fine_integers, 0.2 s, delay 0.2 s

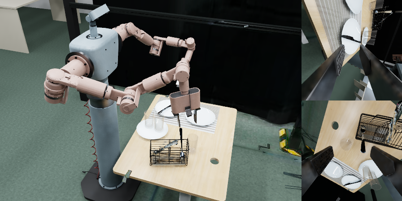R 590 -140 232, 14 2 -99, -83 -55 -13, 82. L 402 403 118, -6 -83 -55, -5 -55 83, 30. Camera 784 -1241 1123, -28 78 -56, 94 34 0
58959,-14046,23169,-26829,14495,-1797,8179,40244,40321,11777,21519,-906,-335,2984

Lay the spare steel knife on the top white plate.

56769,-15469,21458,-26228,16650,833,8200,40259,40312,11797,21518,-911,-326,3050
